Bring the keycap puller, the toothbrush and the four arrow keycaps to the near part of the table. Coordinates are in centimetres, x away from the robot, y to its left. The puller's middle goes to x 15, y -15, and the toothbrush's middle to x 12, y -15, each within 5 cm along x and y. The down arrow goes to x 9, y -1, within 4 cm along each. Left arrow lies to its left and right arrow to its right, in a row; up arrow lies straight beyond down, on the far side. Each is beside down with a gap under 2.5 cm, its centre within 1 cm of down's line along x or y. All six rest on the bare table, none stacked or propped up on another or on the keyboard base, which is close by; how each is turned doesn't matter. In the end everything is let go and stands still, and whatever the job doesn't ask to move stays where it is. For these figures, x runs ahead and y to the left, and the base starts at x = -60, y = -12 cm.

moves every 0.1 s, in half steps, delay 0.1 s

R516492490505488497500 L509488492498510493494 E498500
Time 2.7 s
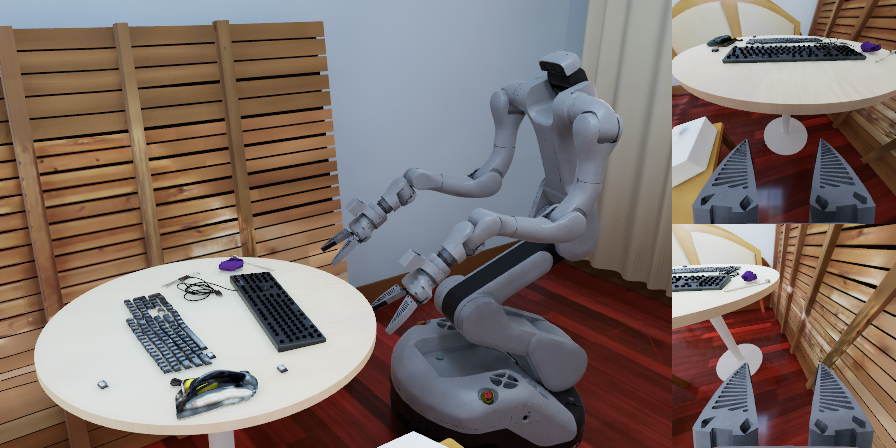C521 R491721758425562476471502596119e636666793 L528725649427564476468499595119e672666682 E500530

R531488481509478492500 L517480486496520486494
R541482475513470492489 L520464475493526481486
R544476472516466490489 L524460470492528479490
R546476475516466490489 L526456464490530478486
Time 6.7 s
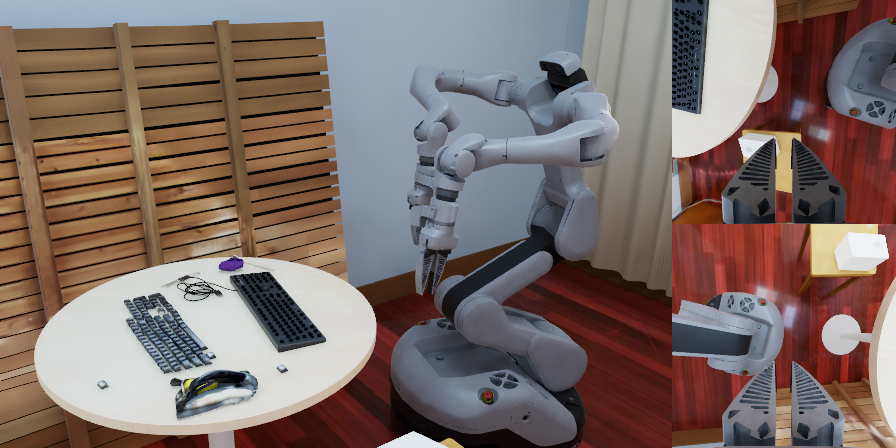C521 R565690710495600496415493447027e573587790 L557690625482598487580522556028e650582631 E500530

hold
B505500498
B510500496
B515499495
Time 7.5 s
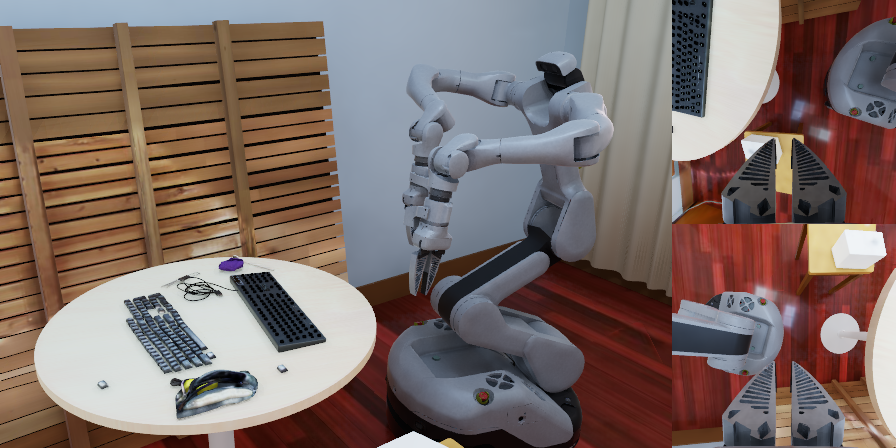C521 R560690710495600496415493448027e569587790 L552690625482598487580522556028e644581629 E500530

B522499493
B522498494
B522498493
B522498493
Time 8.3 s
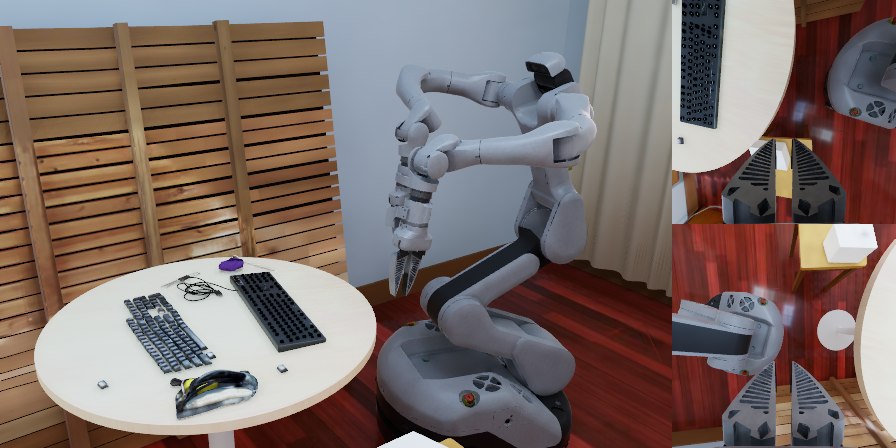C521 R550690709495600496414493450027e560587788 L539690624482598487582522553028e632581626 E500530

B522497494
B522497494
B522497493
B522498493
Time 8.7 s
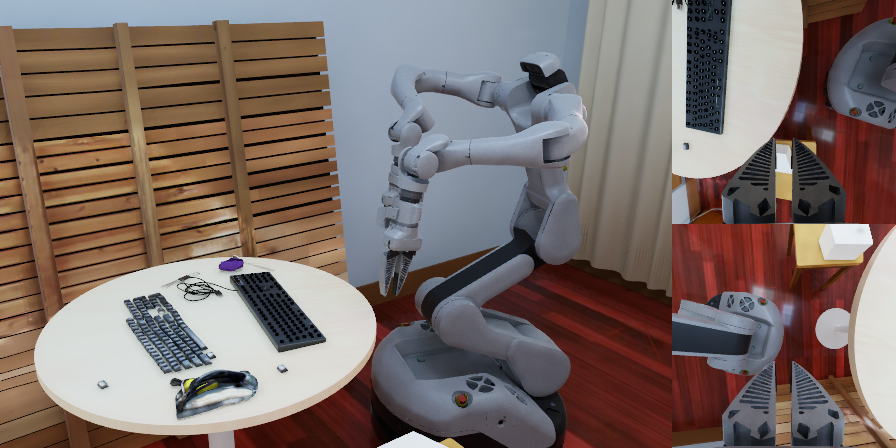C521 R544690709495600496413493451027e556587788 L532690624482598487582522552028e625581625 E500530

B522498493
B521498493
B521497493
B521497494
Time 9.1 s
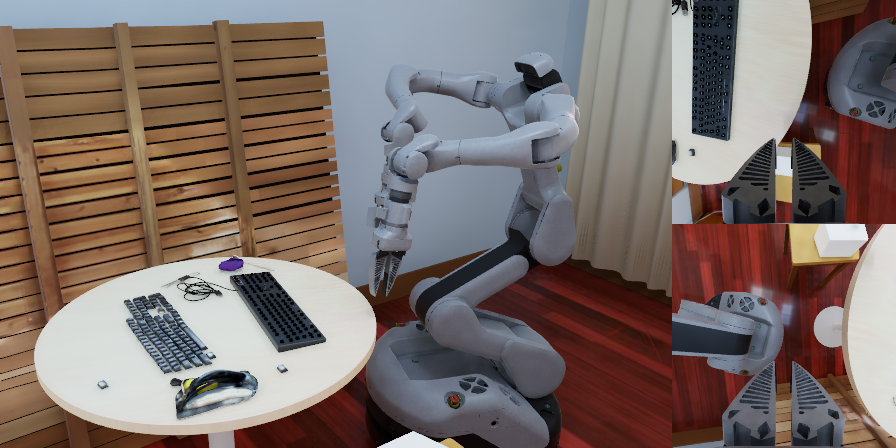C521 R539690709495600496412493452027e552587788 L526690624482598488583522551028e619581624 E500530

B521497494
B522497494
B522498493
B522498493
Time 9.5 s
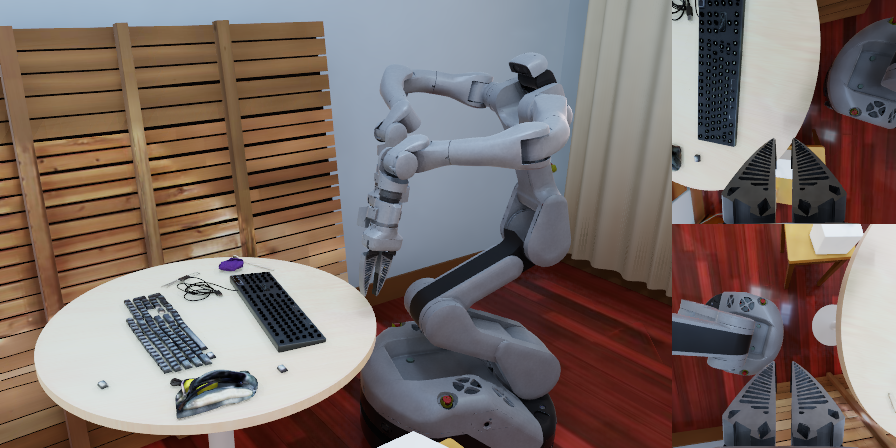C521 R534690708494600496412493453027e547587787 L519690624481598488584522550028e612581622 E500530

B522498493
B522498493
B522497494
B521497494
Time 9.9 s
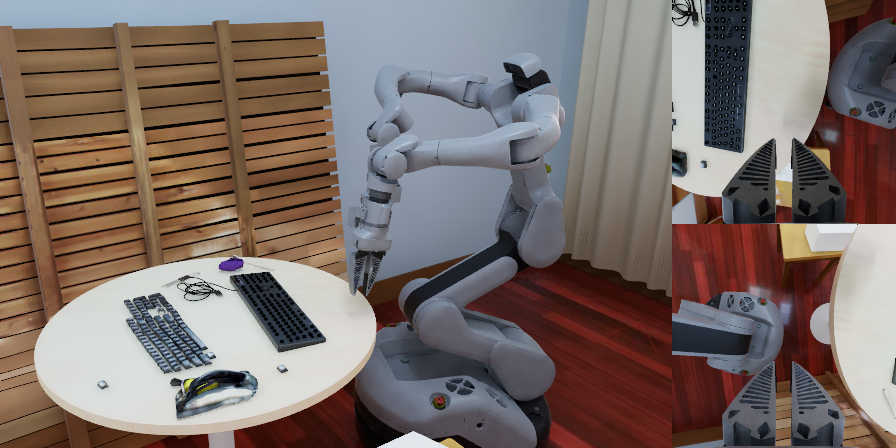C521 R528690708494600496411493455027e543587787 L513690624481598488584522549028e606581621 E500530

B521497493
B521497493
B522498493
B522498494
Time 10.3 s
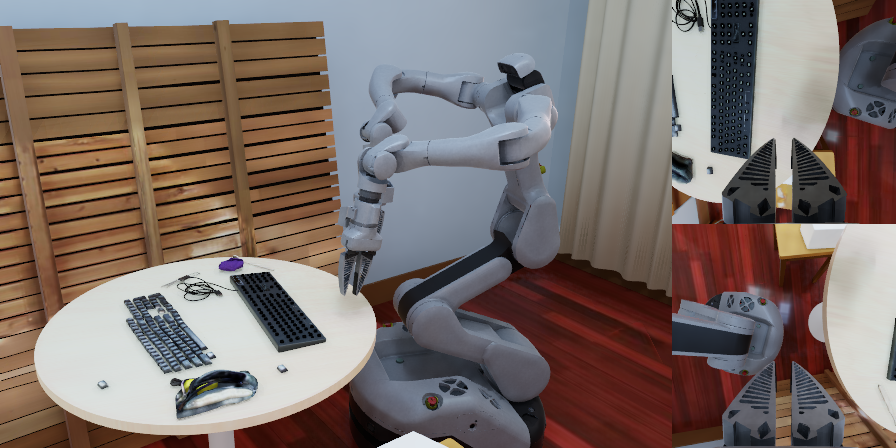C521 R523690709494600496410493456027e539587787 L506690624481598488585522548028e599581620 E500530

B522498494
B522498494
B522497493
B522497493
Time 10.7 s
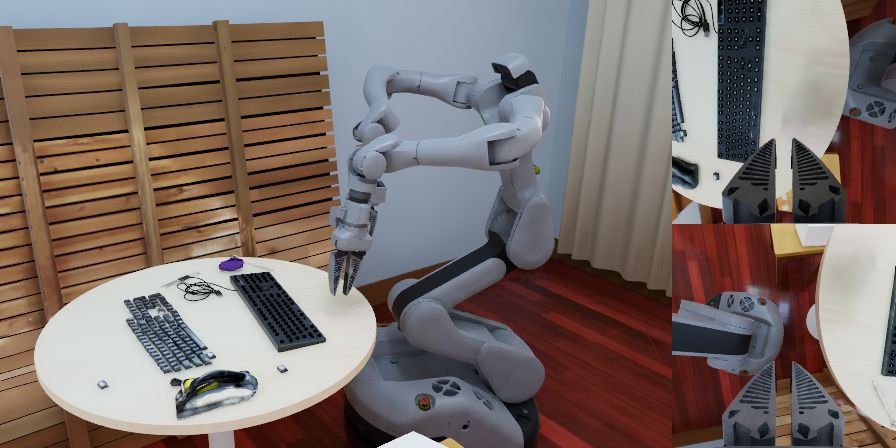C521 R517690709494600497410493457027e534587787 L499690624481598489586522547028e592581619 E500530

B522497493
B522497493
B522498494
B521498494
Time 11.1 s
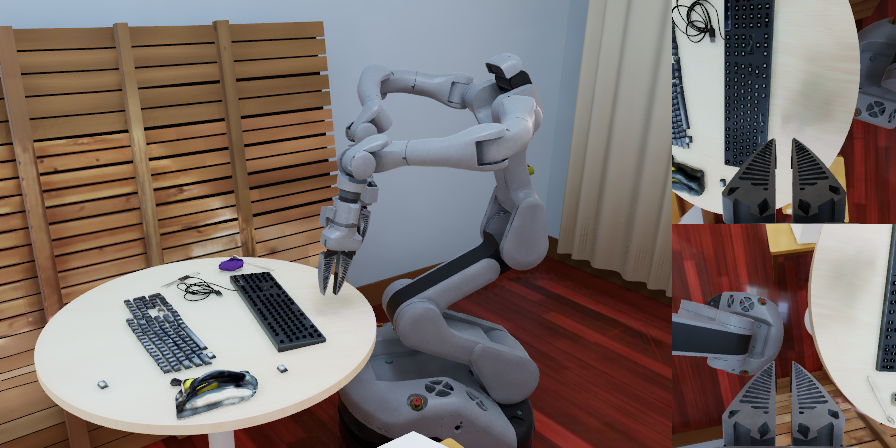C521 R512690709494600497409493458027e530587787 L493690625481598489586522546028e586581619 E500530

B521498493
B521498493
B522497493
B522497493
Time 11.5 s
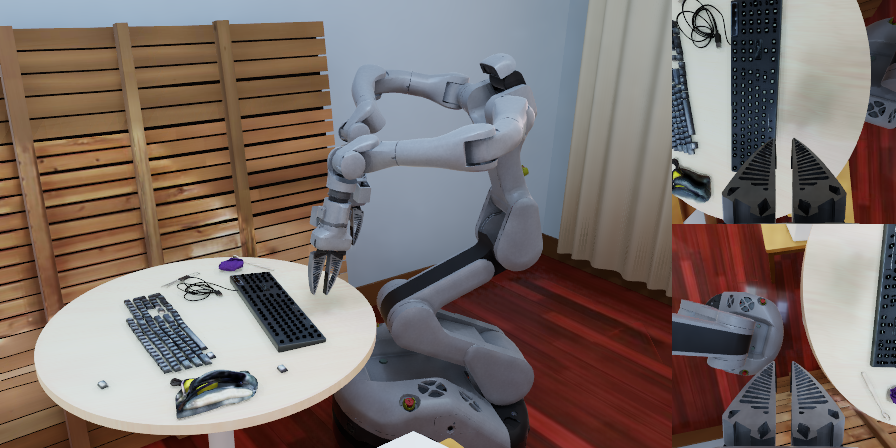C521 R507690709494600497409493459027e526587787 L487690625481598489587522545028e580581618 E500530

B522497494
B522498494
B522498494
B522498493
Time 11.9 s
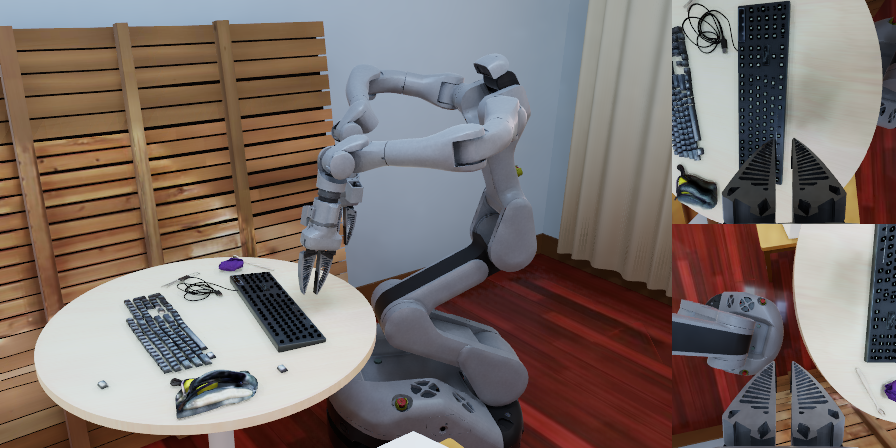C521 R502690709494600497408493461027e521587787 L481690626481598489587522544028e573581617 E500530

B522498493
B522497493
B522497493
B522497494
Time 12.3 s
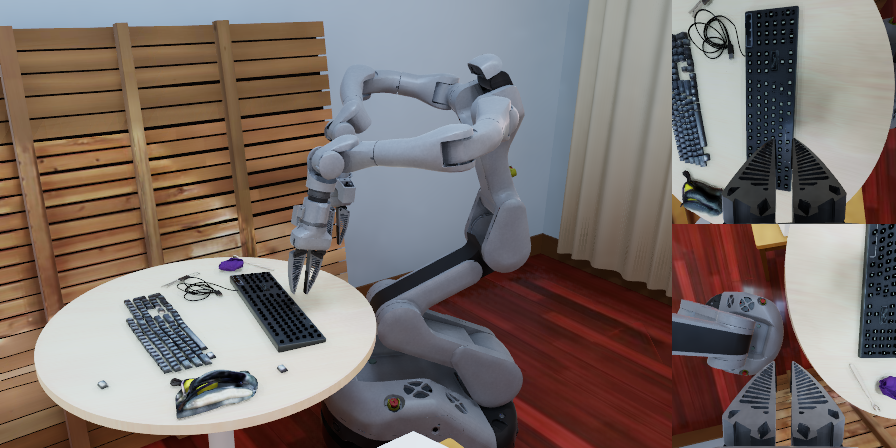C521 R496690710494600497408493462027e517587787 L474690627480598490588522542028e567581617 E500530

B522498494
B522498494
B521498493
B521498493
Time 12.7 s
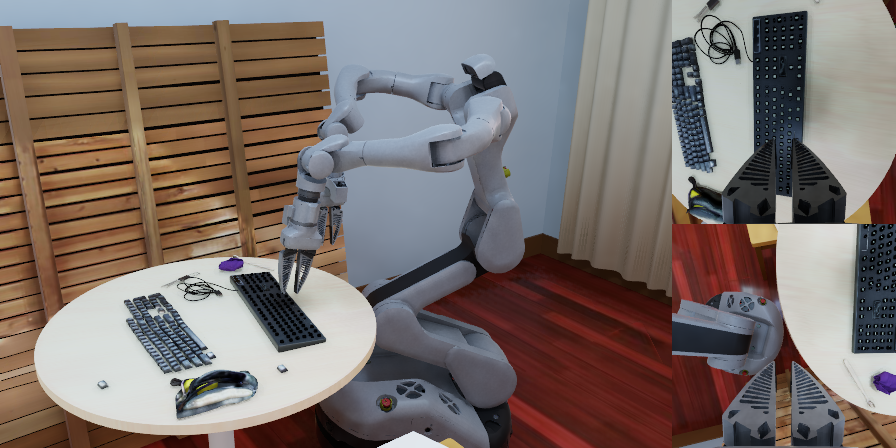C521 R491690710494600497407493463027e513587787 L468690627480598490588522541028e560581616 E500530

B521497493
B522497493
B522497494
B522498494
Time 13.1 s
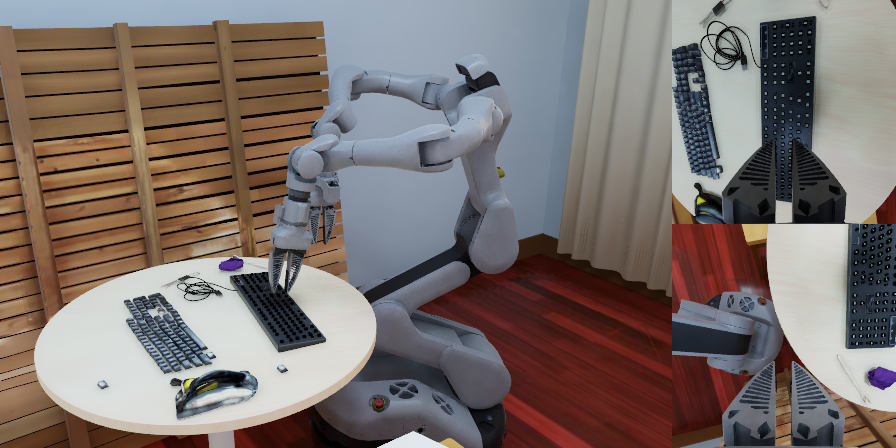C521 R486690711494600497407493464027e508587787 L461690628480598490589522540028e554581616 E500530

B522498493
B522498493
B522498493
B522498494
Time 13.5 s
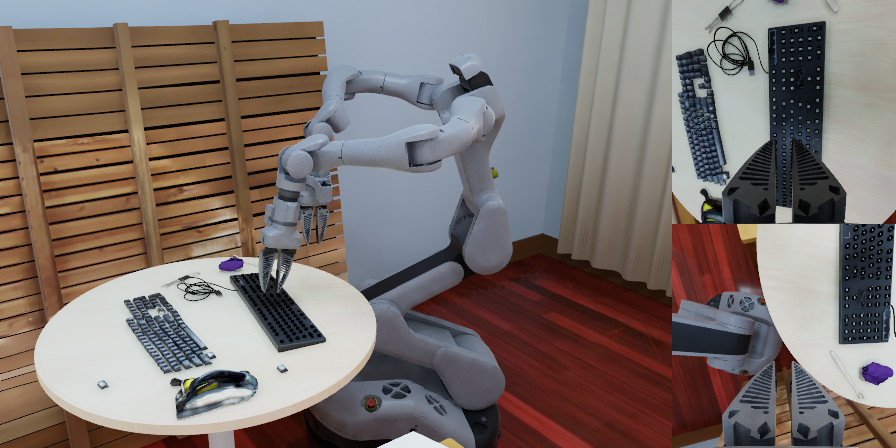C521 R480690711494600497406493465027e504587788 L455690629480598490589522539028e547581616 E500530

B522498494
B522497494
B522497493
B522497493
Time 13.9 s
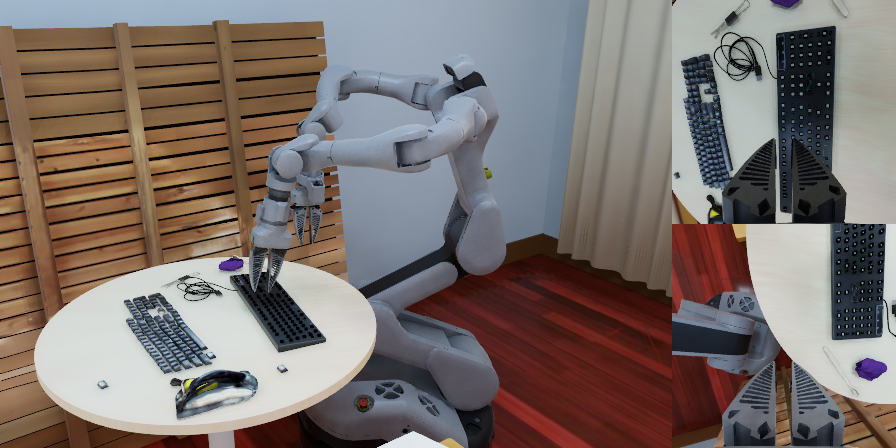C521 R475690712494600497406493467027e500587788 L449690630480598491590522538028e540581616 E500530

B522498493
B522498493
B522498493
B522498494
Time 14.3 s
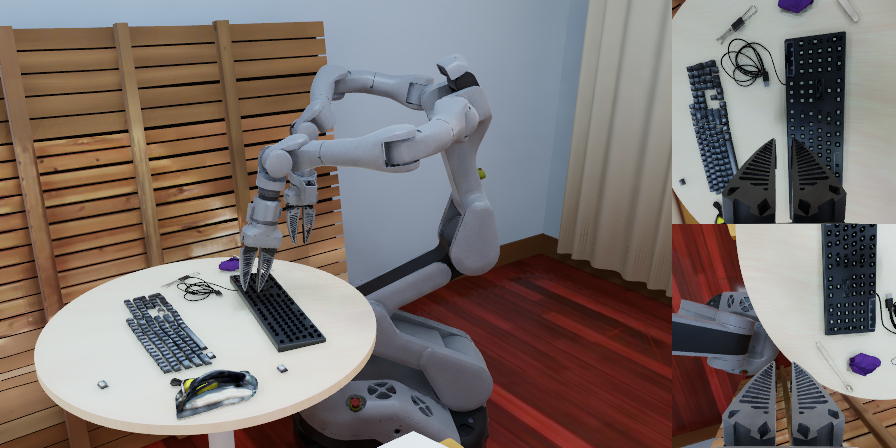C521 R470690713494600497406493468027e495587789 L442690631480598491590522537028e534581615 E500530

B522498494
B522498494
B522497493
B522497493
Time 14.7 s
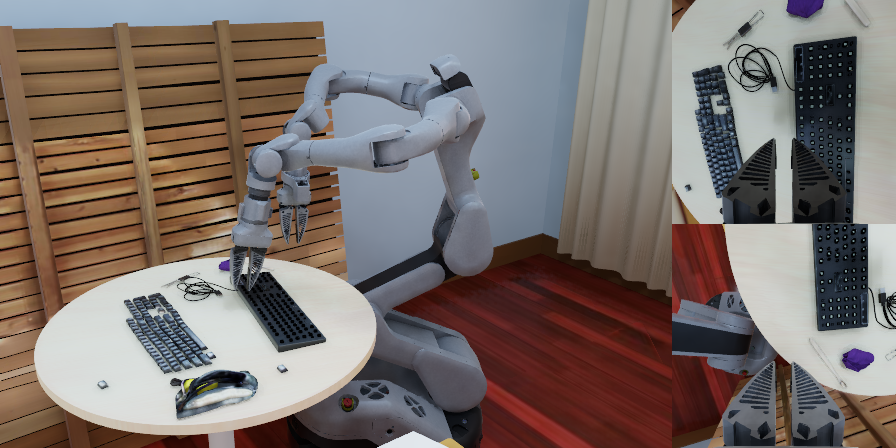C521 R464690714494600497405493469027e490587789 L435690633480598491591522535028e526581615 E500530

B522497493
B522498493
B522498494
B522498494
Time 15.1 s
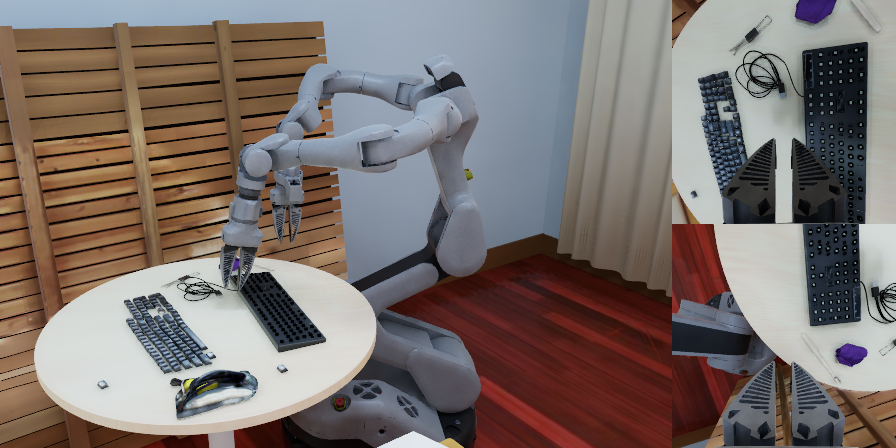C521 R459690714494600497405493470027e487587790 L429690634480598492591522534028e521581616 E500530

B522498493
B522498493
B522498493
B522498494
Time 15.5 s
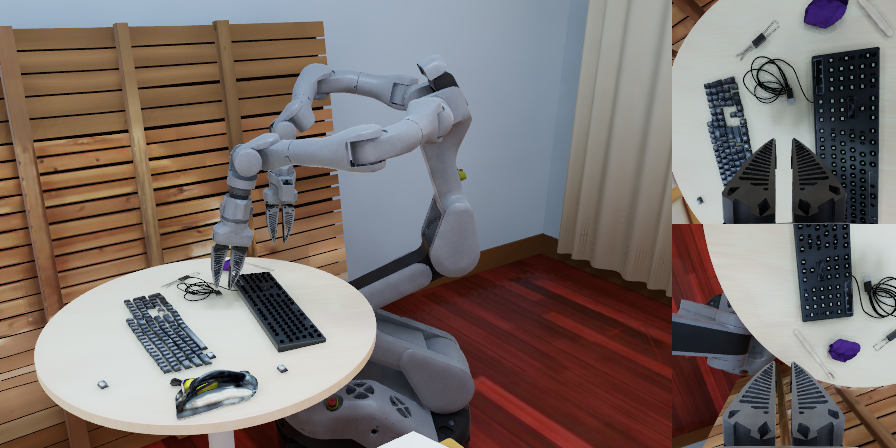C521 R454690715494600497404493472027e482587790 L423690635479598492592522533028e514581616 E500530

B522498494
B522497494
B522497493
B522497493
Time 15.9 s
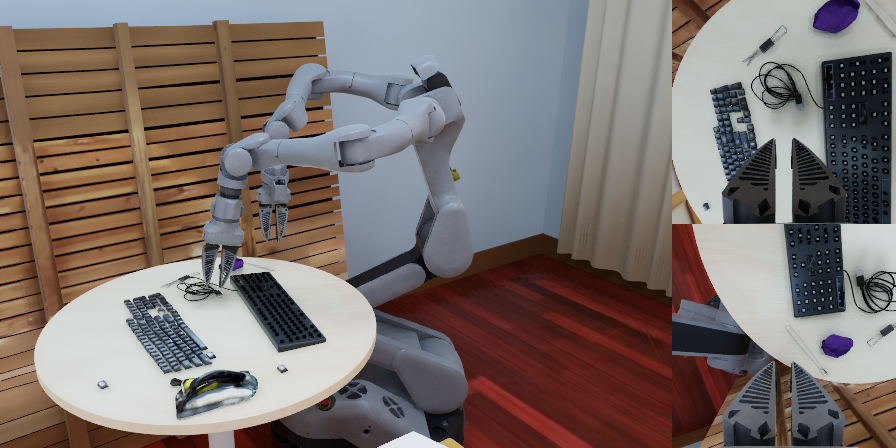C521 R448690716494600498404493473027e478587791 L417690636479598492592522532028e507581616 E500530

B522498493
B517498495
B512498498
B507498499
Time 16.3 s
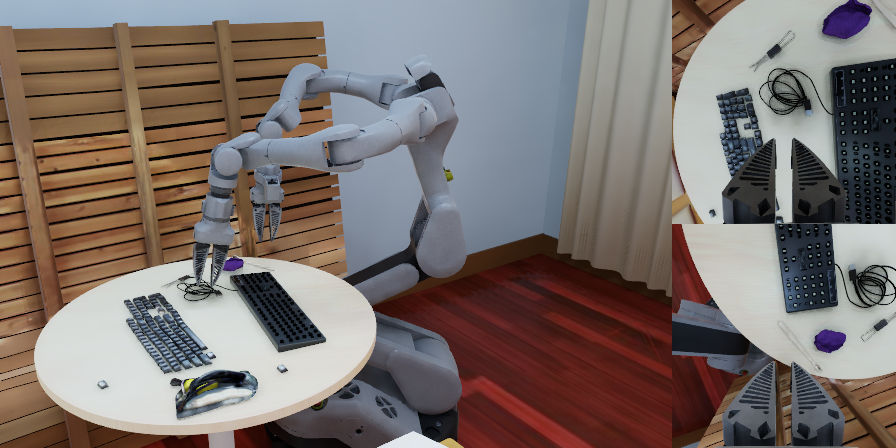C521 R444690717494600498404493474027e475587791 L411690638479598492593522531028e502581616 E500530

hold
hold
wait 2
R498504494502488500500 L492502498496512500500
R494508486502474498500 L484504496492524500500
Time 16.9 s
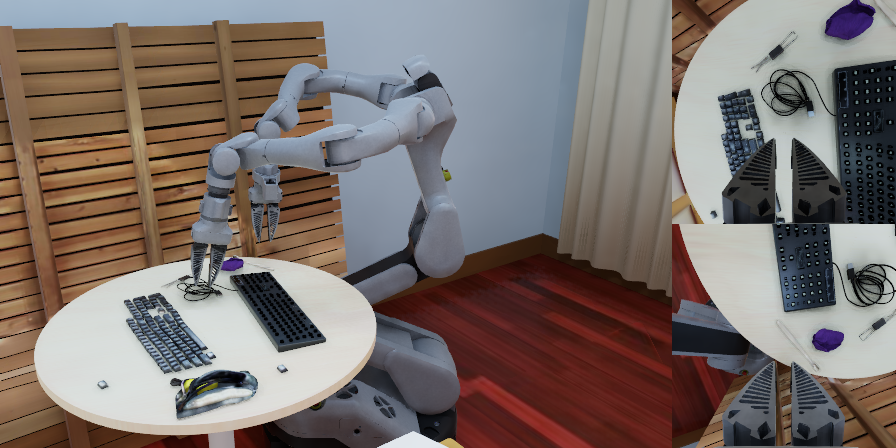C521 R443691717494600498405494471027e474586791 L410691638479597492593522528028e501581617 E500530

R490510478502464498500 L478502494490532498500
R488510476502462498500 L474500494488536498500
R490510474502460498500 L472500494488538498500
R490512474502460498500 L472502494488538498500e484480518
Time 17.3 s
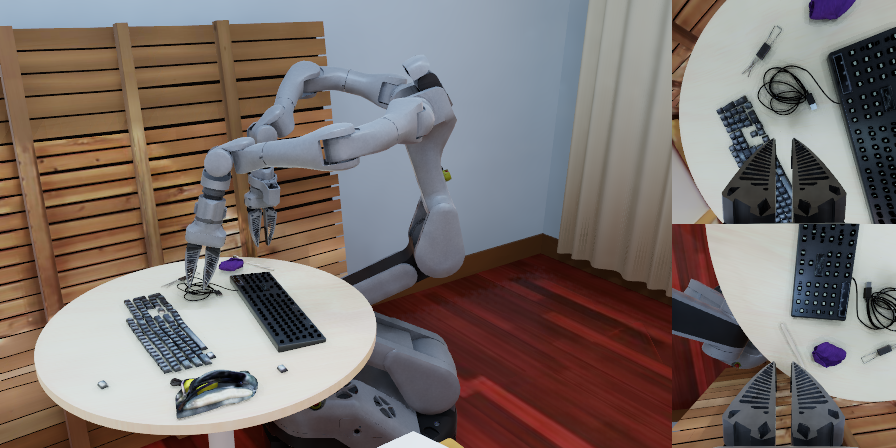C521 R441693713496600499415496447027e474585788 L406692636478597490598522502028e499580618 E500530

R490512476502460498500 L472502492488538498500e482478520
R490514476502460496500 L462488498490538500500
R494516476502462496500 L466494494488538500500
R496518478502462496500 L472502494488538498500
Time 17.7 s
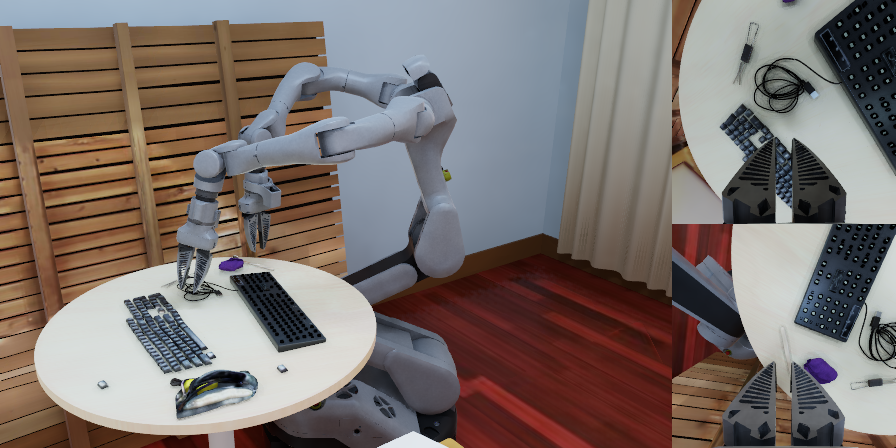C521 R438695708498600499434498425027e474585784 L400693635477596487595519474028e496578622 E500530

R500514486502474496500 L472504494488538498500
R502510492502486498500e502494482 L472504494488536498500
R504508498e502484486 L474504494488536496500e478488528
R500498492 L474502494488538496500e476488532
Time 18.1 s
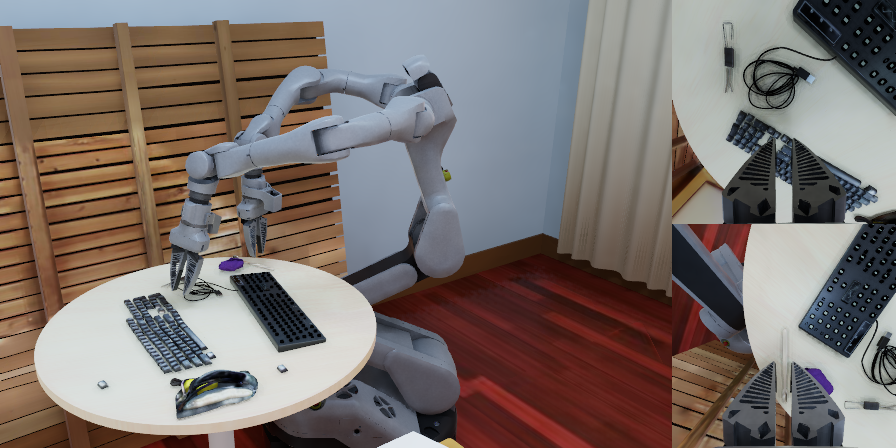C521 R439698707499600501444500417027e474587781 L396695633476596486585513449028e492577626 E500530

R500498496 L466494494488540500500
L470500494488538500500
L472506494488536498500
Re502484494 L472508494488536496500
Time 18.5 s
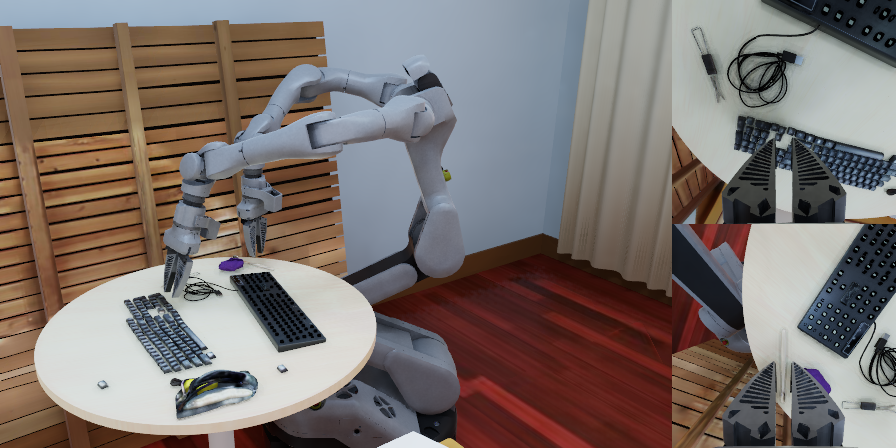C521 R438697706499600501444500417027e474585780 L389694631472595485568508427028e488577631 E500530

Re502480494 L486508496492522496500
R496494494 L492514498496514498500
L488516496496512500500
L492516494496510498500
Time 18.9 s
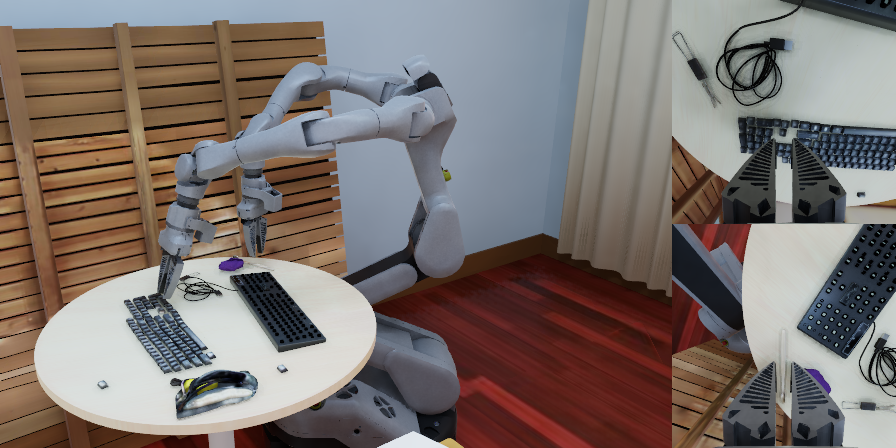C521 R438697706499600500444500417027e474583779 L385695630471594484557504418028e484578637 E500530

L494514496496508498500
L494514496496506498500
Re502484494 L496514498498506498500
Re502482494 L496512498498506498500
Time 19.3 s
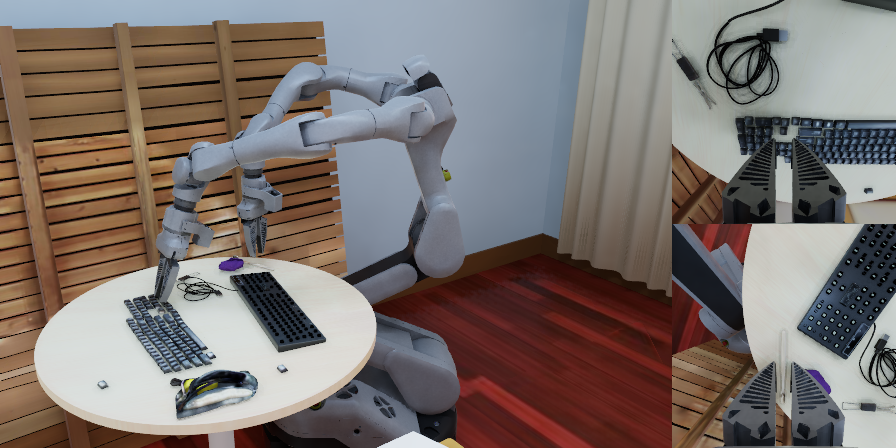C521 R439698707500600501444500417027e474583779 L383697630471594484553502415028e482579641 E500530

R496496498 L496512496498506498500
L496512496
L500510498
L504506498
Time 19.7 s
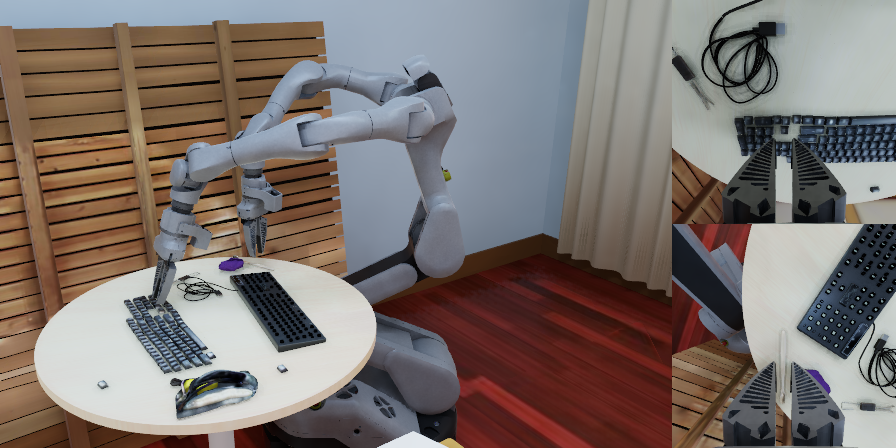C521 R438697706499600500444500417027e474581778 L382698630471594485551502414028e480581644 E500530

L504504498
L504504498
L504504498
L504504498
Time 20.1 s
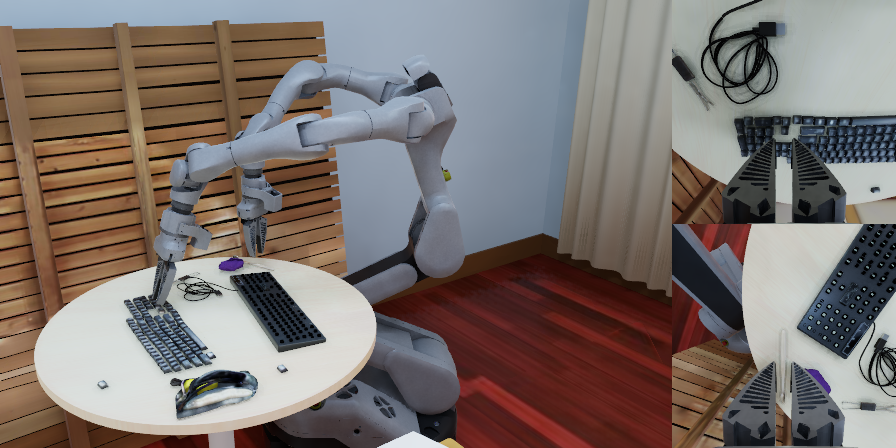C521 R438697706499600500444500417027e474581778 L382698630471595485551502414028e480581644 E500530

L502502496
hold
hold
hold
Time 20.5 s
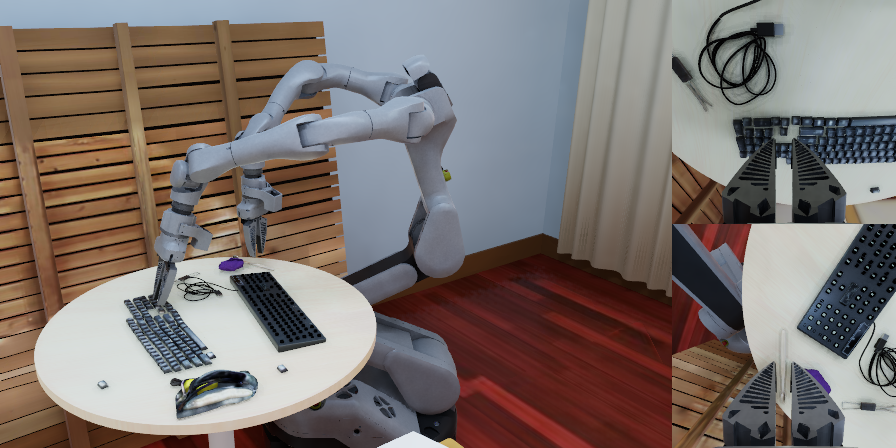C521 R438697706499600500444500417027e474582778 L383699630471595484551501414028e480581644 E500530

hold
R500520502 L504516500498502500500
R498540504 L508532500
R502544504 L506532504
R502538502 L502524502
R502528500 L500516502
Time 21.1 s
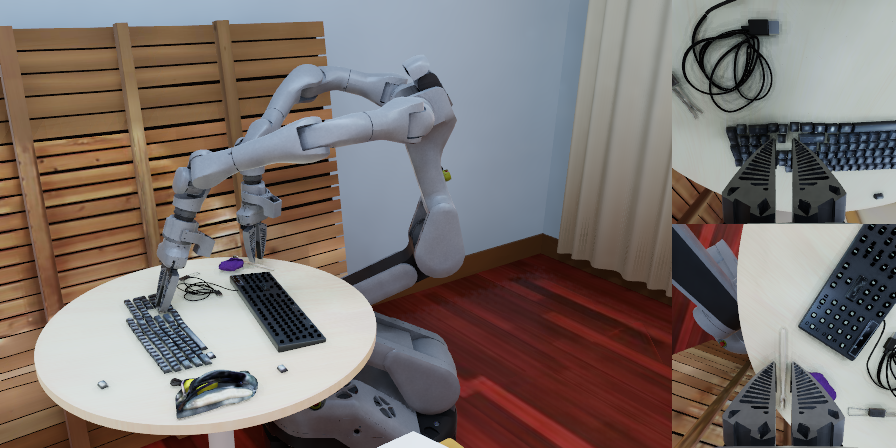C521 R438704707499600500444500417027e474585777 L384704630472594484550500413028e480583644 E500530

R502522500 L498510500
R502514502500498500495 L498504500500500502495
R502508502500498500495 L498500500500500502495
R500504502500498500492 L498498500500500500492
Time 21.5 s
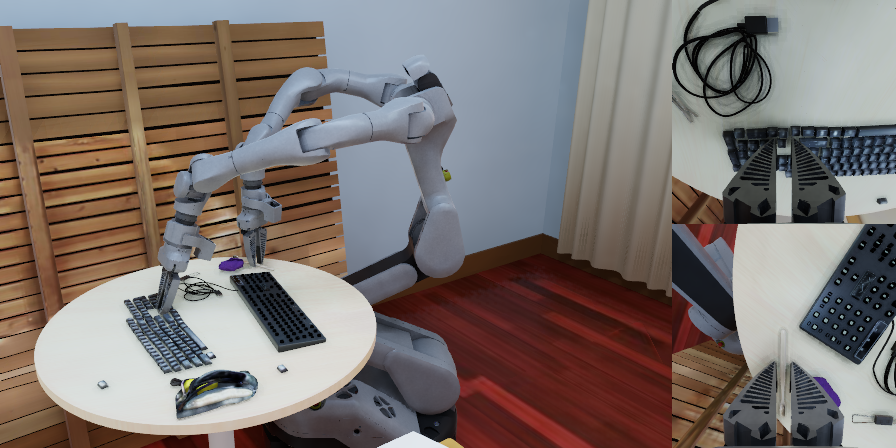C521 R438706706499600500444500417020e474587777 L384706629471594483550500414022e480584644 E500530

R500504502500498500492 L496498502500500500492
R500504504500500500492 L498500504500500500492
R500504504500500500494 L502502504502500500493
R500504502500500500495 L500500502502500500494
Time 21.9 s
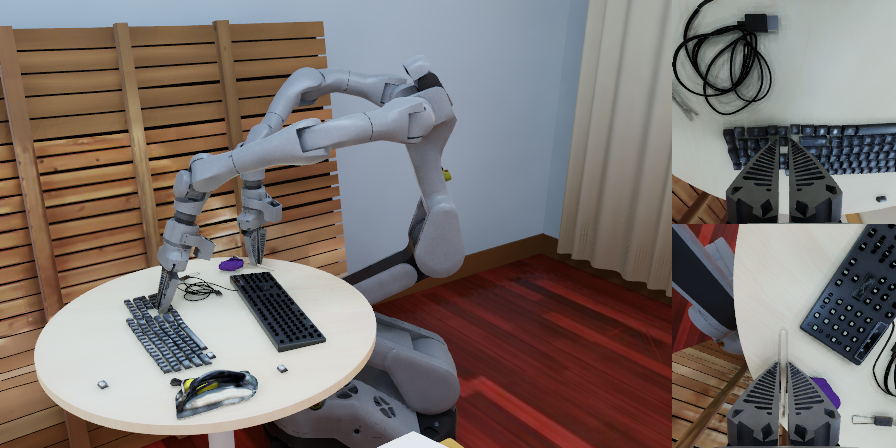C521 R438706707499600500444499417009e474587777 L384705629471594483550500414014e480584644 E500530

R500502502500500500495 L500500502500500500495
R500502502500500500495 L500500502500500500495
R500502500500500500495 L500500502500500500506
R500502500502500500506
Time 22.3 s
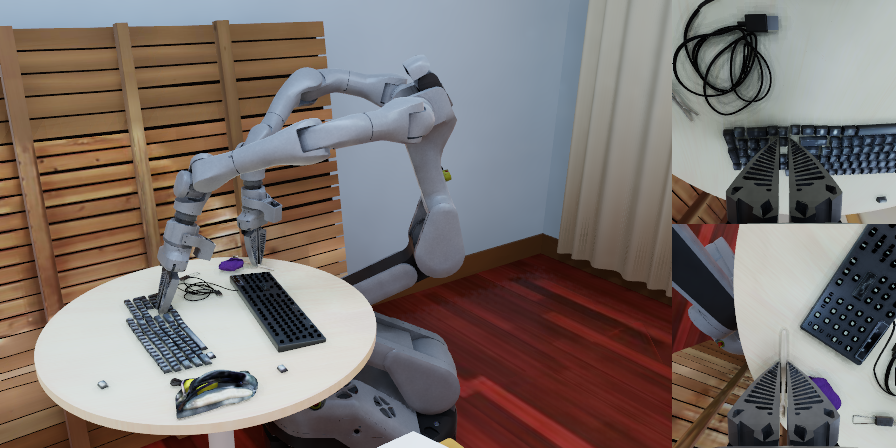C521 R438706707499600500444499417009e474587777 L384705629471594483550500414014e480584644 E500530

hold
R500482500 L500480502
R500462500 L500462502
R500436498 L496452500
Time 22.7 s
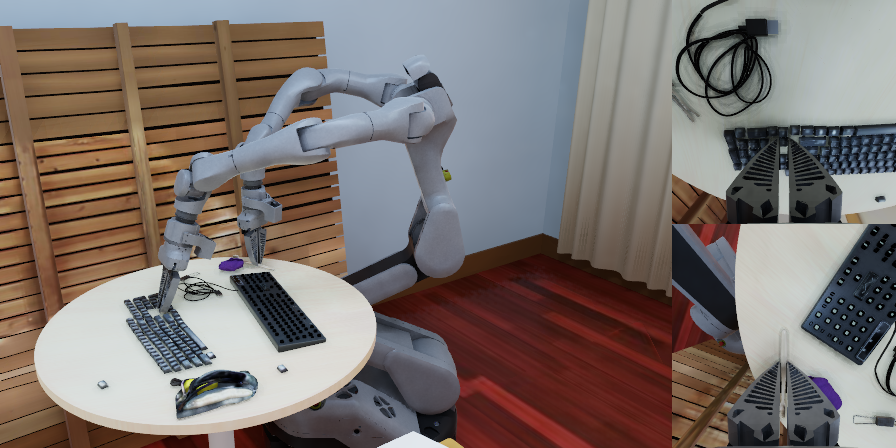C521 R438704707499600501445501417009e474585777 L385703629471594483550500414014e481582643 E500530

R500420494 L496452500
R496446496 L496468502
R496476496 L496484502
R502490496 L496494502
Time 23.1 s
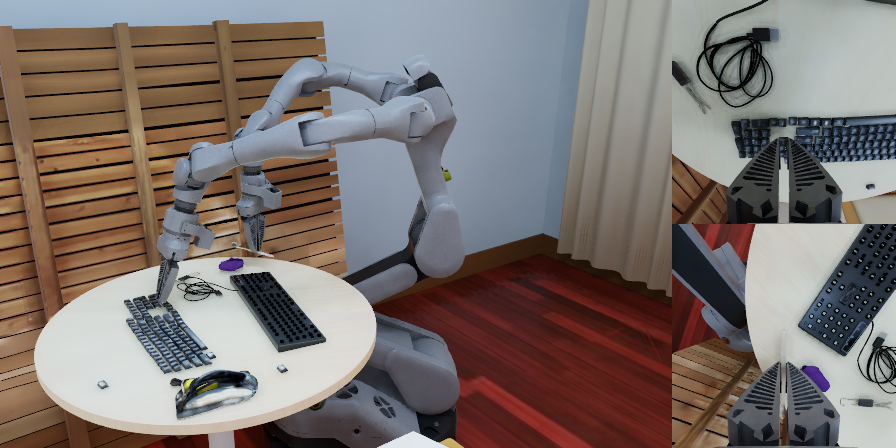C521 R438695707499600501445500417009e474580779 L384697629471594483550500414014e482579641 E500530

R502492496 L496496502
R502492496 L496496502
R502492496 L498496502
R502494496
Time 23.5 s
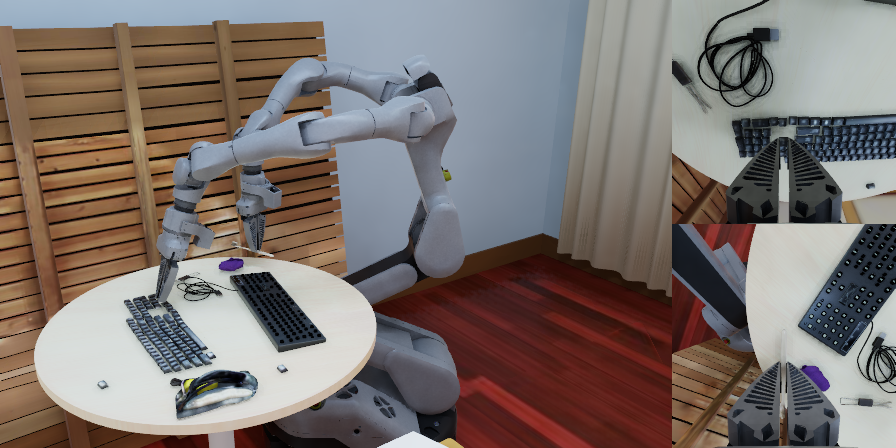C521 R438694707499600501445500417009e475579779 L384697629471594483550500414014e482579641 E500530

hold
hold
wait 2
L528494510500502498500
L556488519
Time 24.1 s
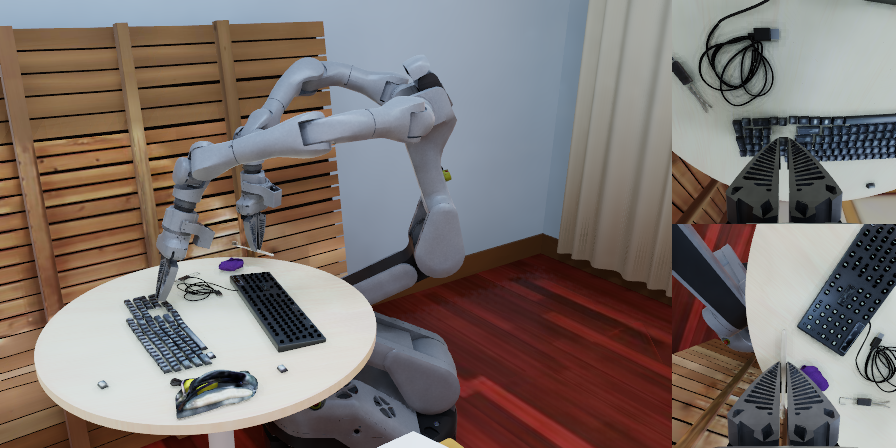C521 R438694707499600501445500417009e475579779 L386697631472595484549500413014e484578638 E500530

L550486509500500498500
L554492505502500496500
L564498509502502494500
L568500511502502494500
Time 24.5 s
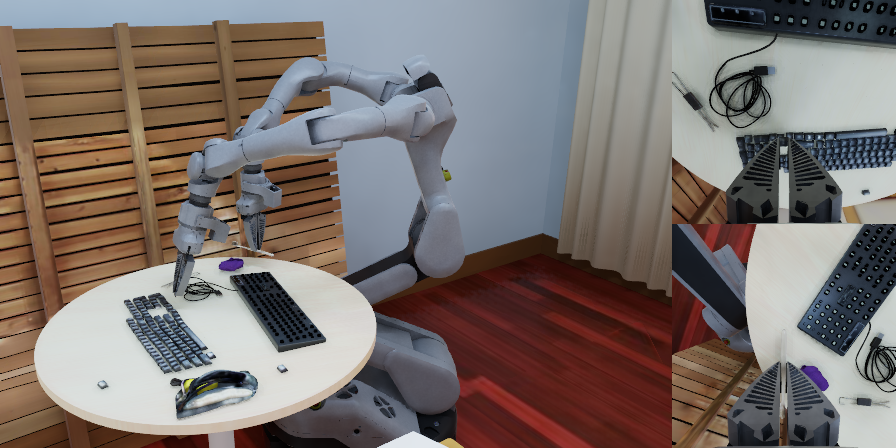C521 R438694707499600501444500417009e475579779 L398695635474596486547499412014e491574628 E500530

L568498511500502496500
L570500513500502494500
L568500513502502494500
L566500513502502494500
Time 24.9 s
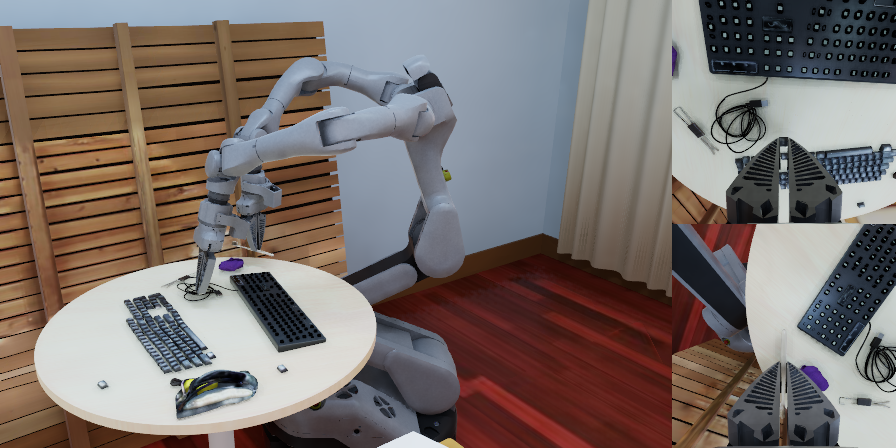C521 R438694707499600501444500417009e475579779 L412695638478597487545499411014e498572620 E500530

L570500513500502494500
L568500515500502494500
L568500515502502494500
L570500515502502494500
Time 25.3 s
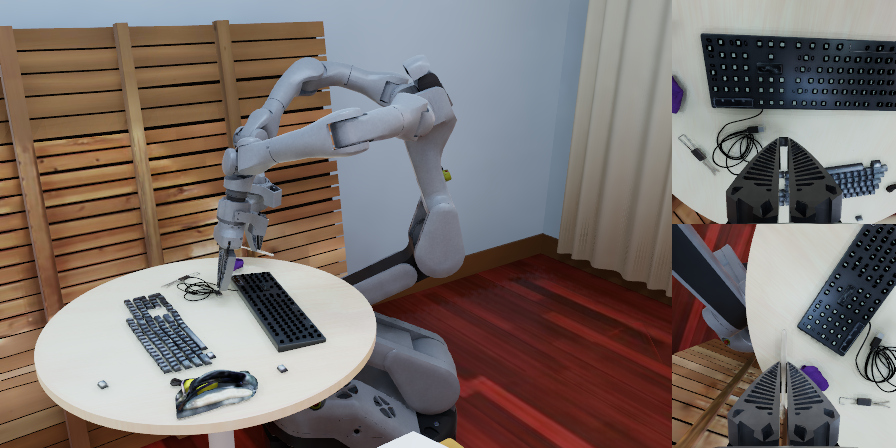C521 R438694707499600501444500417009e475579779 L426695642482598489542497409014e505572615 E500530

L568500515502502494500
L568500515502502494500
L570502515500502494500
L570502515500502494500e528488486
